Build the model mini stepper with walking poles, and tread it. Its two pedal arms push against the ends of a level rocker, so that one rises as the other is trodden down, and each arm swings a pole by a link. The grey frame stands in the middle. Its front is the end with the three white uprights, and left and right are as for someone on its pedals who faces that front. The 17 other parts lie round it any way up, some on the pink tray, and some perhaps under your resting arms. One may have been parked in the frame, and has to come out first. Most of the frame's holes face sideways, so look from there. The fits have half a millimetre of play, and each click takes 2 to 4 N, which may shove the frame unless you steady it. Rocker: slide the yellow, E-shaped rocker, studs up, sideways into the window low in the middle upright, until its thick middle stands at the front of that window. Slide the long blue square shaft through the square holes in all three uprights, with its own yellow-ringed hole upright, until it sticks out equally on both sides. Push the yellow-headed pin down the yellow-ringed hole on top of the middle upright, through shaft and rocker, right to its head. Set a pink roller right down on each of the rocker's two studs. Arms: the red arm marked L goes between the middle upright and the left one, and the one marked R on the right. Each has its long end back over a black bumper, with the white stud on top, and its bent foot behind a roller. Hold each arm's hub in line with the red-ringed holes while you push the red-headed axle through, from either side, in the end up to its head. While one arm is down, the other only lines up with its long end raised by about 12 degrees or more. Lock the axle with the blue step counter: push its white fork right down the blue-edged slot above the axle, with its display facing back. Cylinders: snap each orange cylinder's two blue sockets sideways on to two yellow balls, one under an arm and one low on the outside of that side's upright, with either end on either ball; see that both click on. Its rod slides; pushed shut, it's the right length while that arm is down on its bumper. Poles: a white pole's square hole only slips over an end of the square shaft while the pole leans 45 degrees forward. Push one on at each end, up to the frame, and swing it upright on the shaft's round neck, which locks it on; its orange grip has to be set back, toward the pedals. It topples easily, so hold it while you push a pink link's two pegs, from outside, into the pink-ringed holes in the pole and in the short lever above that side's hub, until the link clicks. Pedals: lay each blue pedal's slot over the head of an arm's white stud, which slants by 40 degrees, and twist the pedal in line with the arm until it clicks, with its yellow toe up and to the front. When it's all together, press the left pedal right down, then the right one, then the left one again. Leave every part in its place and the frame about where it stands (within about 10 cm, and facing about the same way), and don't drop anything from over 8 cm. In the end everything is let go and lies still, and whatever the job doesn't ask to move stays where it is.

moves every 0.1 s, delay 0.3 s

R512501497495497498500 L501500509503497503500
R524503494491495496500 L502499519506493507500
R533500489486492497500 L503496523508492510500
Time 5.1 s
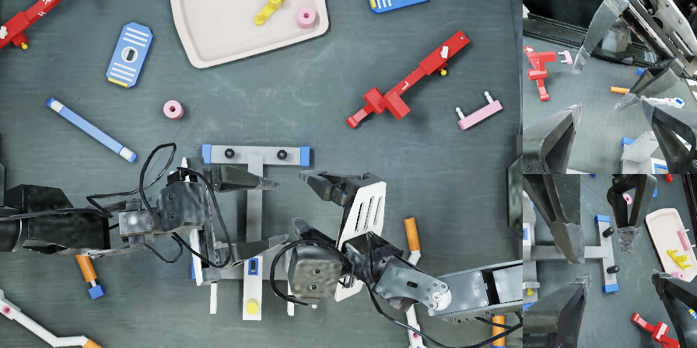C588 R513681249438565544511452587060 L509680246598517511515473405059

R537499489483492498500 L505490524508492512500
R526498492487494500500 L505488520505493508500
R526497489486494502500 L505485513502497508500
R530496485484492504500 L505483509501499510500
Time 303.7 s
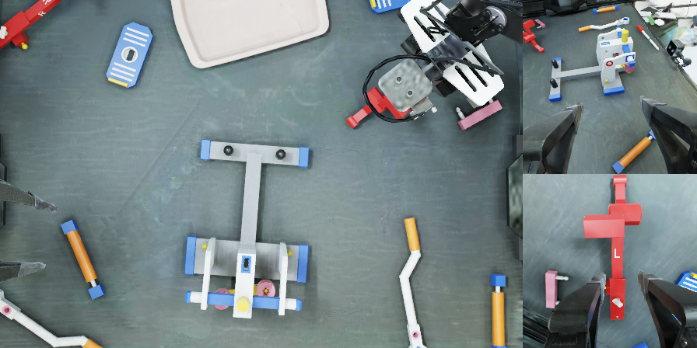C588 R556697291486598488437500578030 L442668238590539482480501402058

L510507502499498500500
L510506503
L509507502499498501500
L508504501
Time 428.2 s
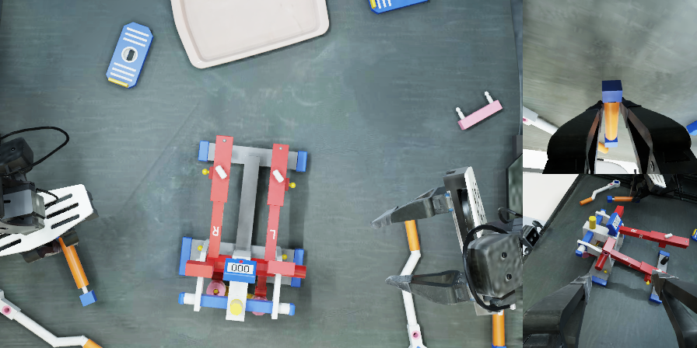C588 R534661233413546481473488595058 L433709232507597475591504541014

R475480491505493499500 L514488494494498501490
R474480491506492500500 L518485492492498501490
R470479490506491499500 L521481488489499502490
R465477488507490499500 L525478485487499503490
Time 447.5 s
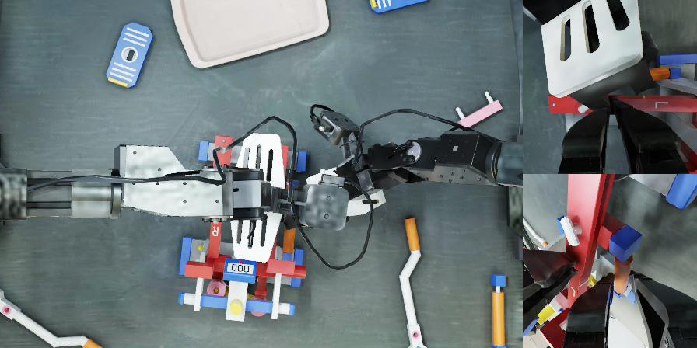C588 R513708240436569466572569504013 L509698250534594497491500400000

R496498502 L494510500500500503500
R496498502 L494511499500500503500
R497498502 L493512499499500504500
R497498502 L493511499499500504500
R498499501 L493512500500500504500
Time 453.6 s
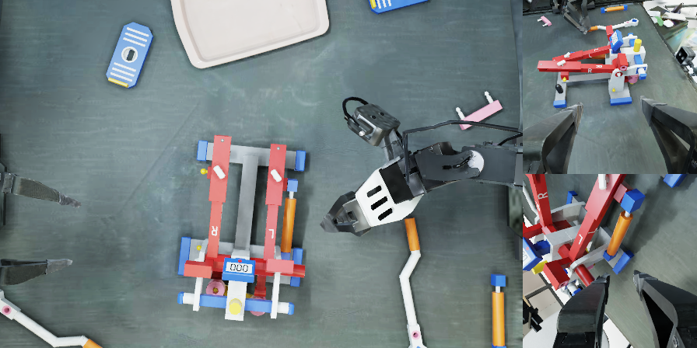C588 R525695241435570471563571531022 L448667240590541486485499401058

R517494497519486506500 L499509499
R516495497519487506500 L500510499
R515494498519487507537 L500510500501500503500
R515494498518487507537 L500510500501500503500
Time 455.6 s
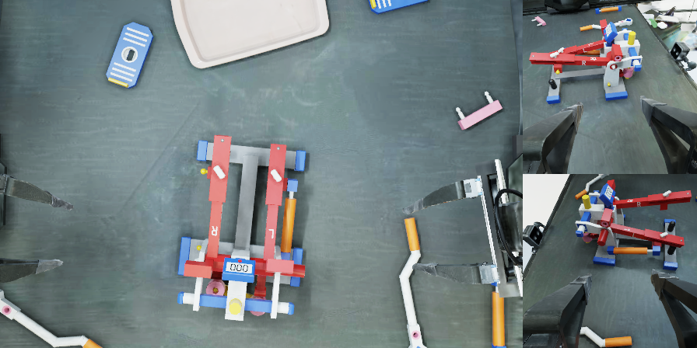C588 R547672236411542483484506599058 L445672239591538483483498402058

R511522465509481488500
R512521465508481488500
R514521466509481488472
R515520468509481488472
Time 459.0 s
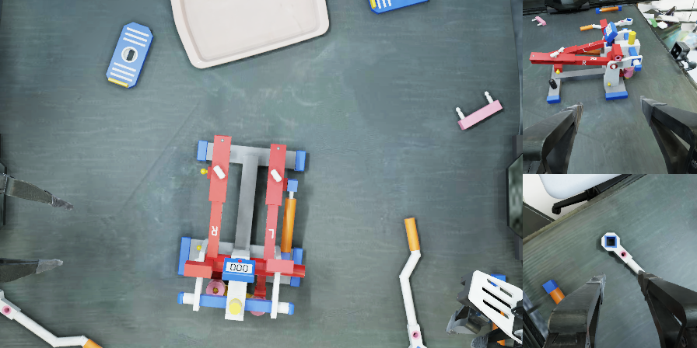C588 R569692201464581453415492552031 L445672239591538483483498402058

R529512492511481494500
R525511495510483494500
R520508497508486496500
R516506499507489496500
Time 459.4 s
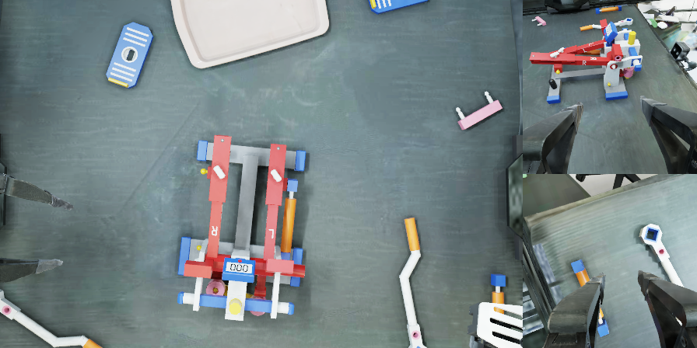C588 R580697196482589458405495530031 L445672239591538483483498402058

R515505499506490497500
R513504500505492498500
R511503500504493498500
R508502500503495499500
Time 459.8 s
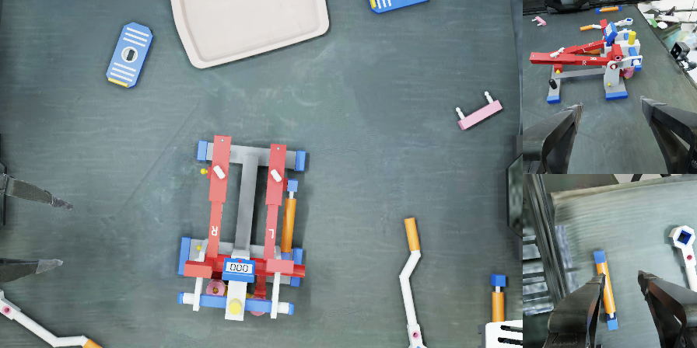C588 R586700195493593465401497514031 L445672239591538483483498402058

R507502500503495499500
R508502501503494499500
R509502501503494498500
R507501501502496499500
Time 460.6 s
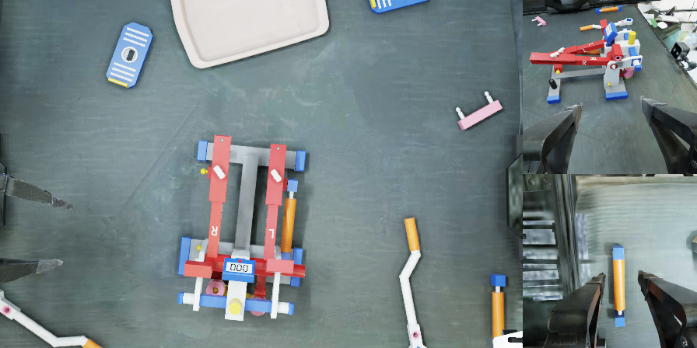C588 R591702195500596471400500501031 L445672239591538483483498402058

hold
R502500501
hold
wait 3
R499511498501500500500
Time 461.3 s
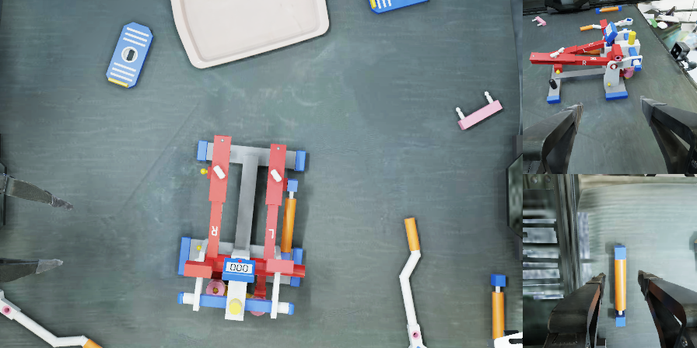C588 R592702195500596472400500500031 L445672239591538483483498402058

R497520496
R498520497502501500500
R499519498
R500517497502500500500
R500517498
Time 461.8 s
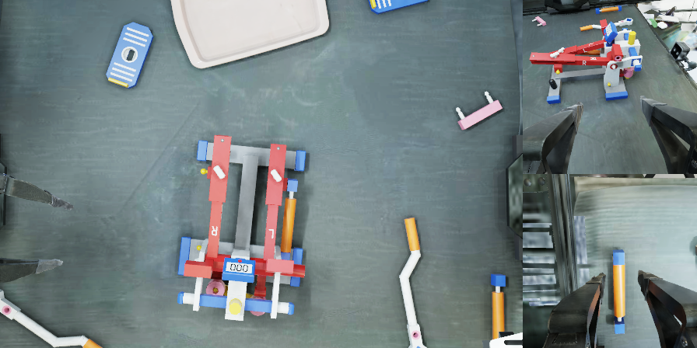C588 R591705194499596472400500501031 L445672239591538483483498402058

R500515499
R500512499
R500511500
R501510501
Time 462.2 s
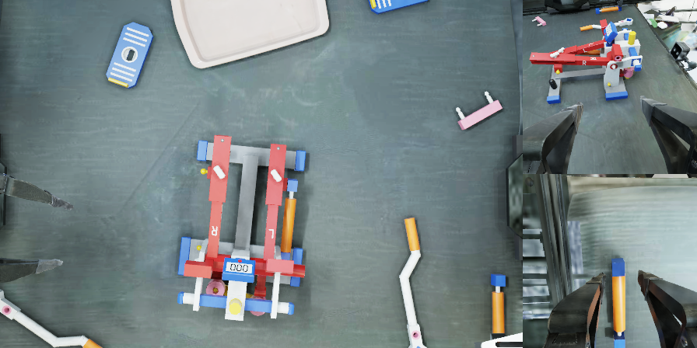C588 R590711192499596474400499501031 L445672239591538483483498402058

R501510501
R502511501
R502507501
R502504501
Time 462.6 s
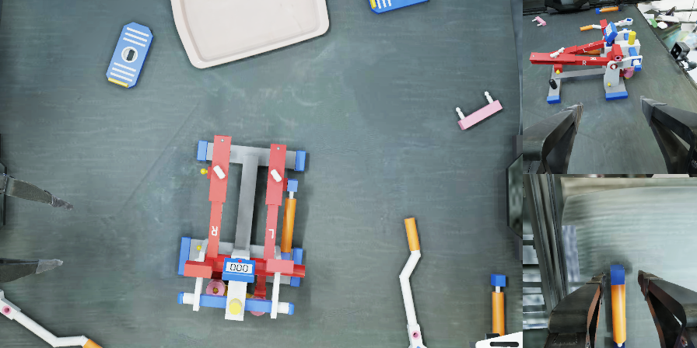C588 R590714191499597474400500502031 L445672239591538483483498402058

R501503502
R501502502
R501502502
R501502502
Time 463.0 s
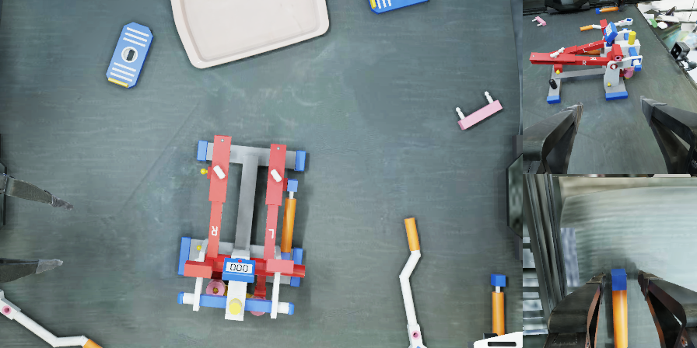C588 R590716191499597474400500502031 L445672239591538483483498402058

R501501502501499500475
R501501502501500500475
R501500501501500500487
R501501501500500500494
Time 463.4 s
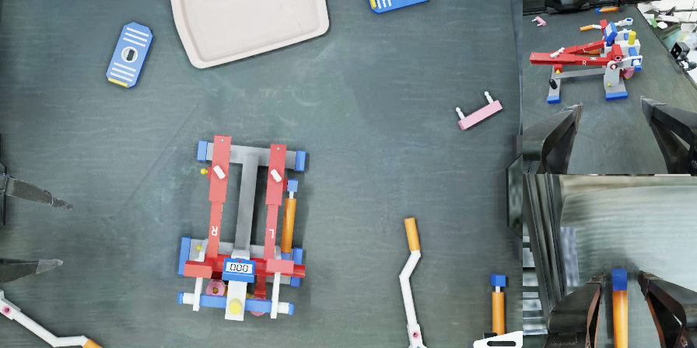C588 R590716191499597474400500501025 L445672239591538483483498402058

R500500501500501500494
R500500501500500500494
hold
hold
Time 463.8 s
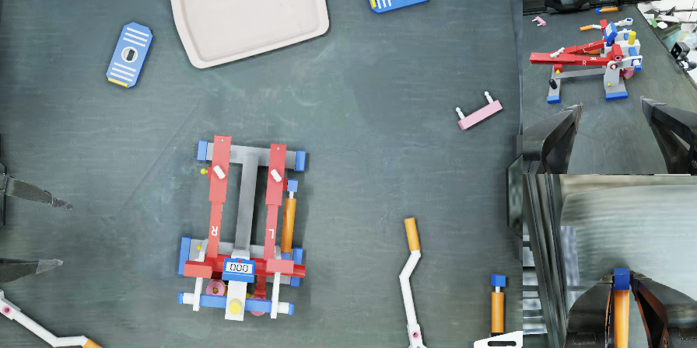C588 R590716191499597474400499501012 L445672239591538483483498402058

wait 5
R500490499 L504499501504501504500
R500480499 L508497503508501508500
R497477496499501500490 L514494502510503512500
R492477491497502502490 L516491499510505514500
R485482486494504503490 L519489494507508514473
R480487482493506504490 L520489489505510514473
R470487478490509506490 L522487485502512511484
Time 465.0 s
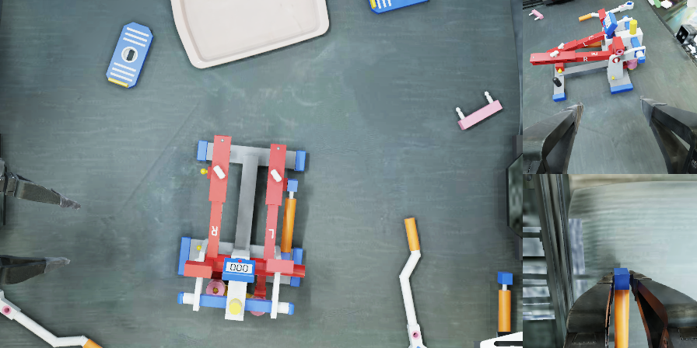C588 R591712192500597476400500500012 L448671239586549485478508403058

R463486474488511508490 L523485483500514509500
R468488478490509507490 L518486487499511505500
R466487479490509507490 L519485487497510502500
R463485478489511508490 L521483485497512500500
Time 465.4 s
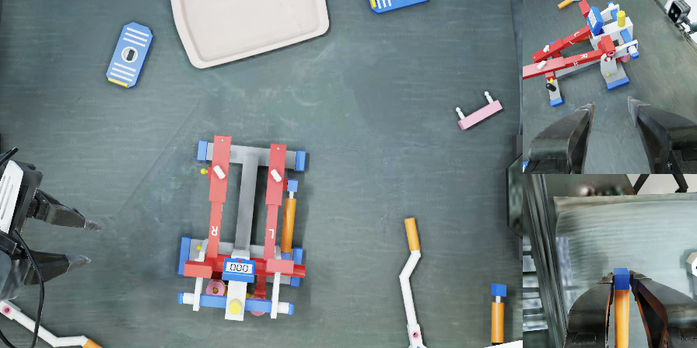C588 R585708188494595469400496507012 L455669236573564478462512408032

R461484479488511508490 L522482485497512500500
R459482480488511509490 L523480486496512498500
R457482481488511509490 L524478486495513496500
R458481482489511509490 L523478488495511495500
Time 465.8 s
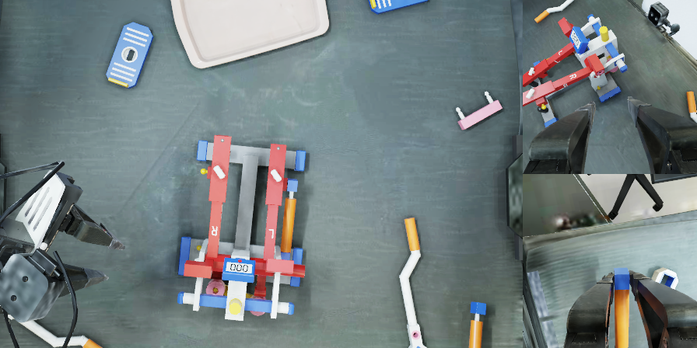C588 R575705182483590460402490518012 L461666231566568467447510416032

R457480484489511509490 L523477489494510494500
R456478486488511510490 L522476489494510493500
R463481489490509509490 L518479492495508494500
R462479491490510509490 L516479494496506494500
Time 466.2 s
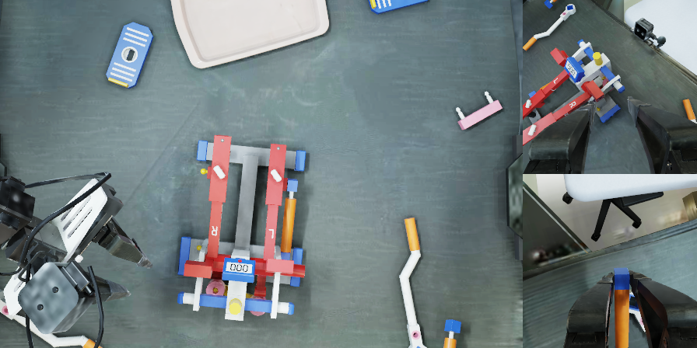C588 R563701177471583453406484531012 L469662227561565455435509425032

R460477491490510509490 L515480495496506493500
R466480494492509508490 L511483497497504494500
R464478496491509509490 L506486499497501496500
R461476496491509510490 L502489498498500498500
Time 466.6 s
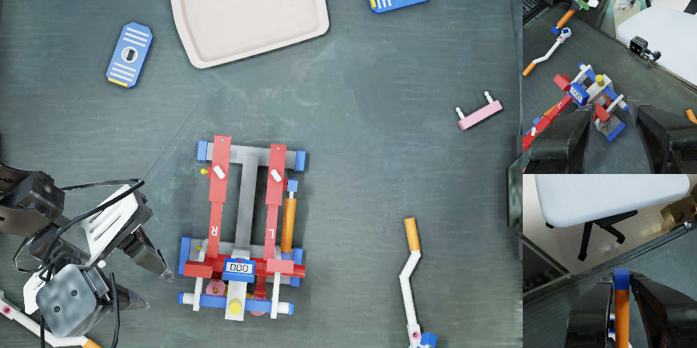C588 R552697174459575449412480542012 L476658224559560446428510432032

R458474496490510511490 L501489499
R457473499490511511490 L500489500
R456471501490512512490 L500490499
R458472503490512510490 L500491499
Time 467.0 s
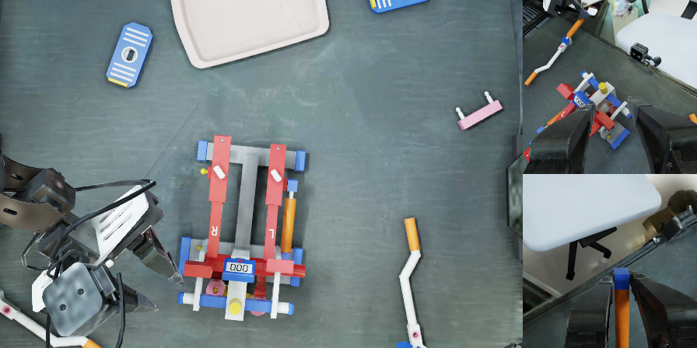C588 R541692174448567447418477553012 L478657224559558444426511433032

R458470505489513510490 L500493499
R458469508490512512490 L500496500
R459469509490512512490 L500498500
R460469511490511512490
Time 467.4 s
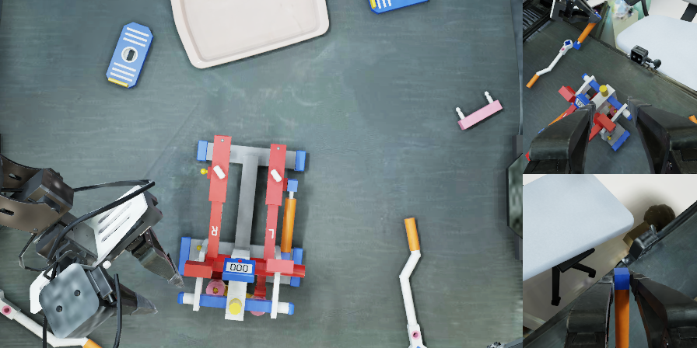C588 R529686175435556448427474564012 L478655223560557443426511433032

R460467512490512512490
R462468513491511512490
R464467515491511513490
R464466518491511513490
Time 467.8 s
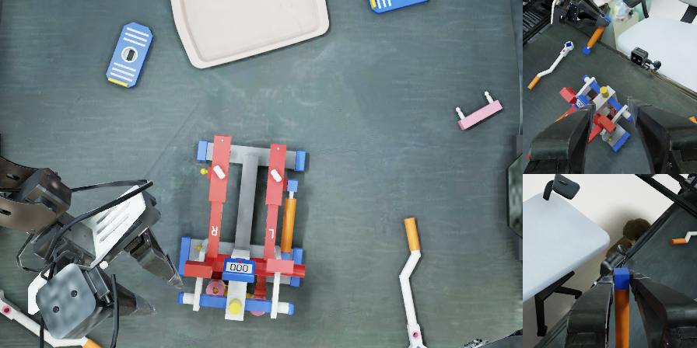C588 R517679178423543453439474575012 L478654223560556443427511433032

R465466519491511513490
R466464521491511513490
R467465523491512514490
R470466523492511513490
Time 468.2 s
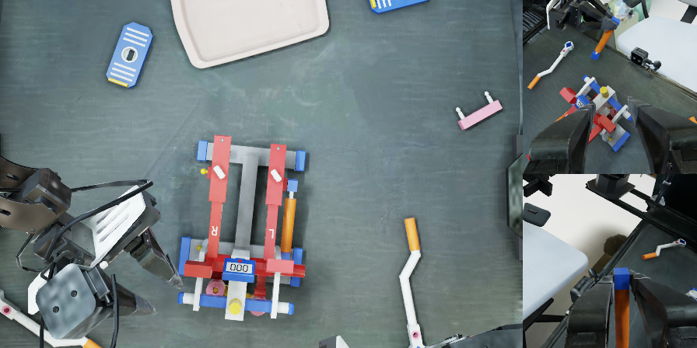C588 R506672183413530460452473584012 L478654223560556443427511433032

R471465525492511514490
R472464527492512514490
R476467525492511513490
R478466527493510513490
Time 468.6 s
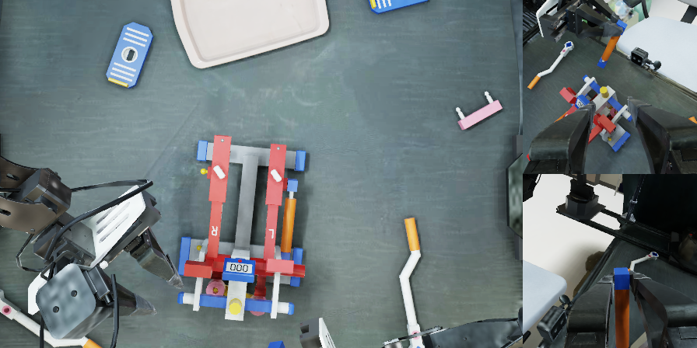C588 R497665191406516469466475591012 L478654223560556443427511433032

R478465529493510514490
R481468527494510513490
R484471525495509512490
R487472520495507511490
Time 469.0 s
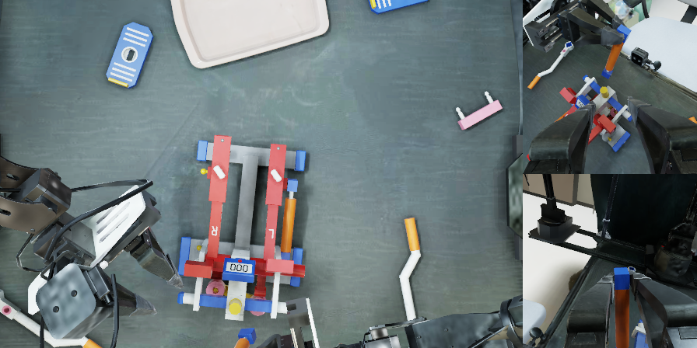C588 R490657199402502480480478595012 L478654223560556443427511433032

R489474519495506510490
R490476518495506509490
R493478512496504507490
R494480510497503506490
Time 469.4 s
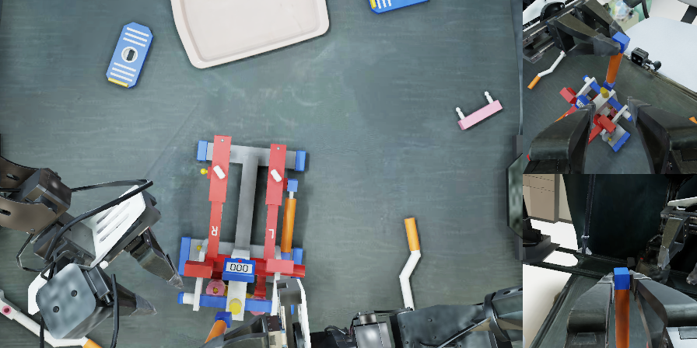C588 R485652207401492490491480598012 L478654223560556443427511433032

R495480510497503506490
R495481510497504507490
R495480510497503507490
R495481510497503506490
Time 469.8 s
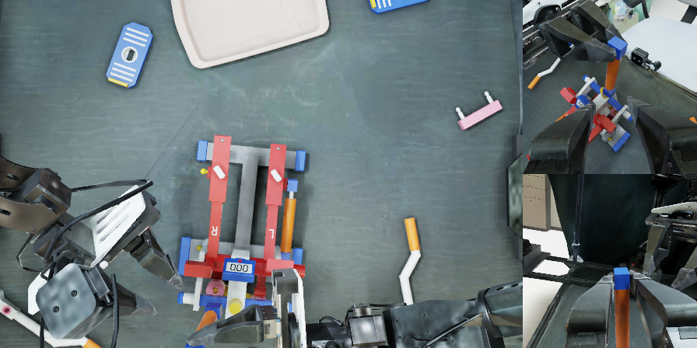C588 R483650210401487494496482598012 L478654223560556443427511433032

R495481510497503506490
R497483506497502505490
R497484505498501504490
R498486503498501504490
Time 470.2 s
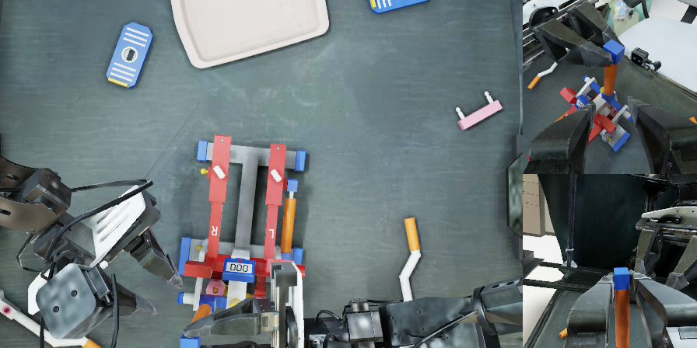C588 R482648213401484497500483599012 L478654223560556443427511433032

R498486503498501504490
R498485502498501504490
R498486502498500504490
R499489501499500503490
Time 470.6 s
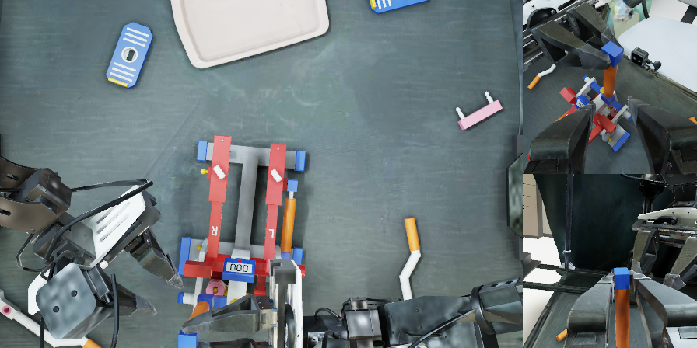C588 R482648214401483498501483599012 L478654223560556443427511433032

R499491502
R499494502
R501495500
R501496500
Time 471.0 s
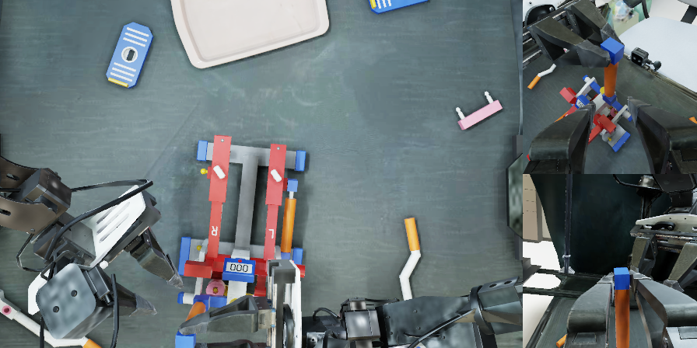C588 R481645214402481499502485599012 L478654223560556443427511433032

R501496500
R501499500
hold
hold
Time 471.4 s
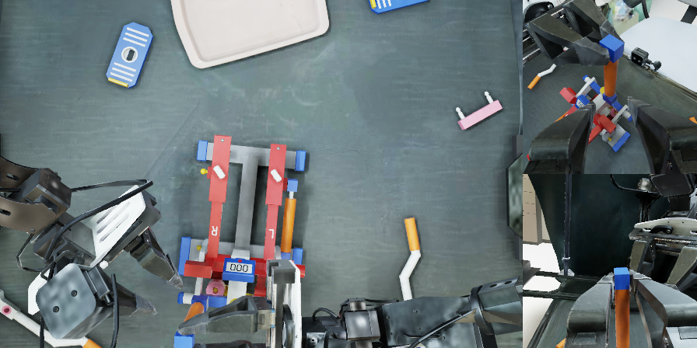C588 R481644214402480499502485599012 L478654223560556443427511433032

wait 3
L506506494
L510511491501500499500
L512513487
L507511488
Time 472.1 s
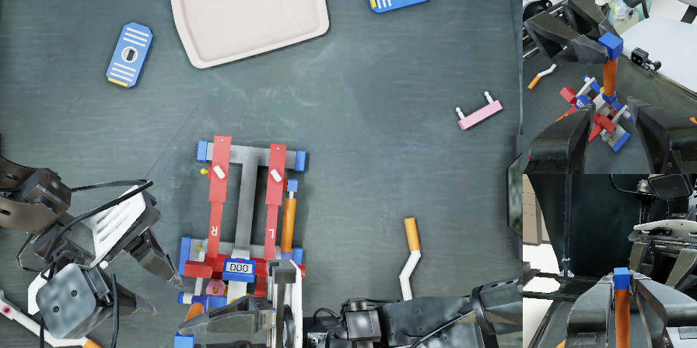C588 R482644214402480499502485599012 L478654224561556444427511433032

L506510489501501500500
L506510490
L505510489
L503508491
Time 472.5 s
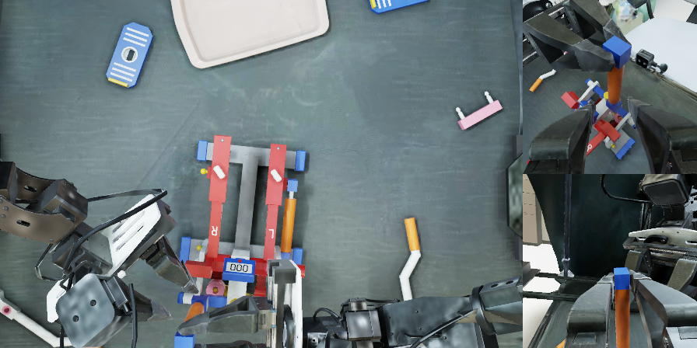C588 R482644214402480499502485599012 L482657221562555445428513432032

L503508492
L504508492
L504508492
L504506492
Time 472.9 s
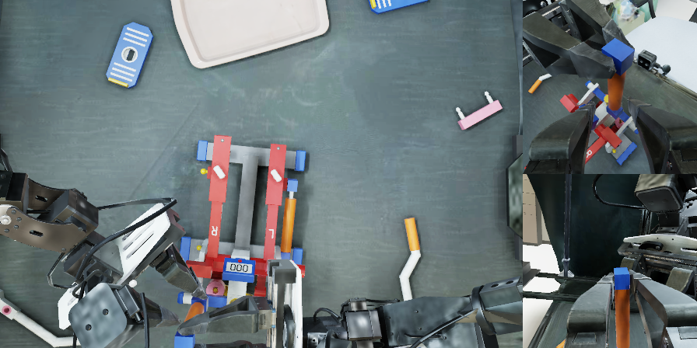C588 R482644214402480499502485599012 L484659219563556445428513432032

L502503493
L502502495
L501501495
L501500496
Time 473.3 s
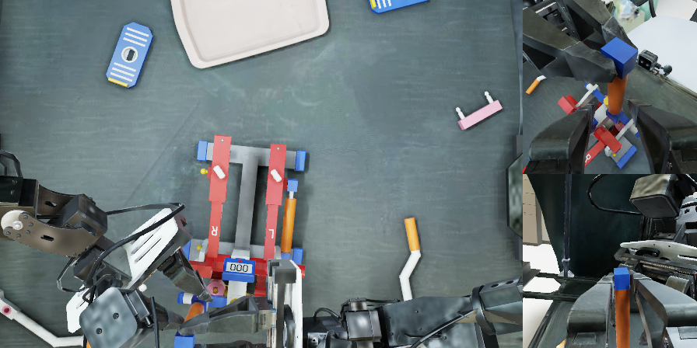C588 R482644214402480499502485599012 L485661218562556445428513432032

L500500495
L500500495
L500499496500501499474
L500499499500500499474
L501499499500500500486
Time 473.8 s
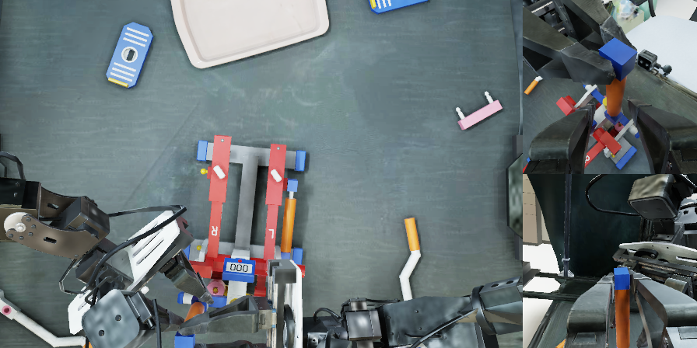C588 R482644214402480499502485599012 L485661218562556445428513432032

L501499500500500500493
L501499500500500500493
L500500500500500500493
hold
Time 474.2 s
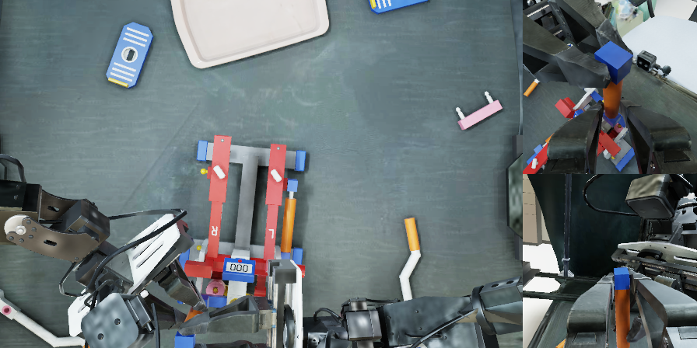C588 R482644214402480499502485599012 L485661217562556445427513432014

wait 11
R499500501500500500514
R499501500500500500514
R499501500500500500511
hold
hold
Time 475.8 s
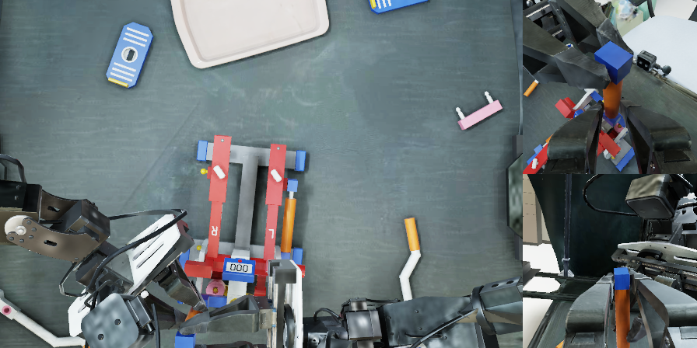C588 R482644214402480499502485599018 L485661217562556445427514433014

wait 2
L492502506497496504490
L485504513493493508490
L476508520490489512490
L473511526489486514490
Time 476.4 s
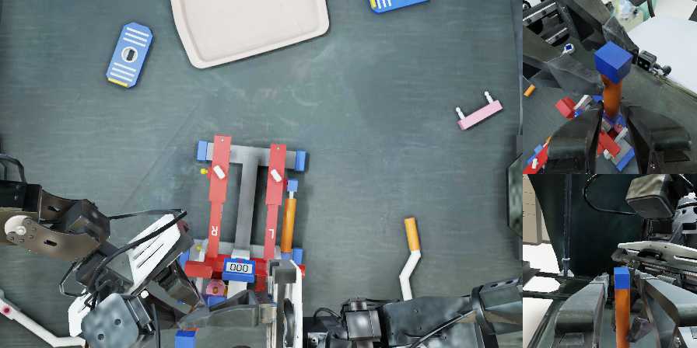C588 R482644214402480499502485599024 L485661217562556445428513432014

R514502497 L470514527488485515490
R529502491 L469515528489484515490
R535504490 L469517526489484515490
R532505497499499499500 L468516519488486515490
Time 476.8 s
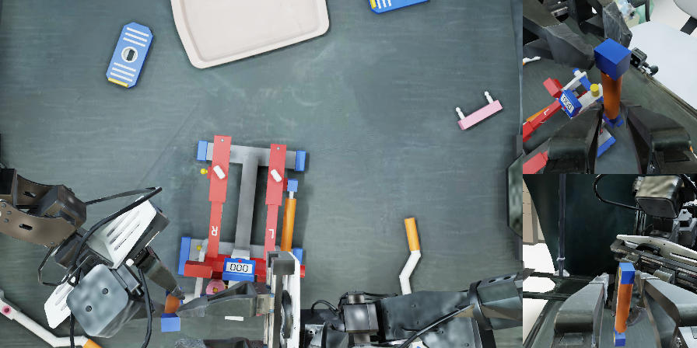C588 R481645217402480501504485599025 L478662221561557445435495424014

R519505502498499497500 L470517516487486515490
R510505501498497495500 L473518514487485515490
R502508501497495492500 L481519511487485514490
R498510501496494490500 L489521508486486514490
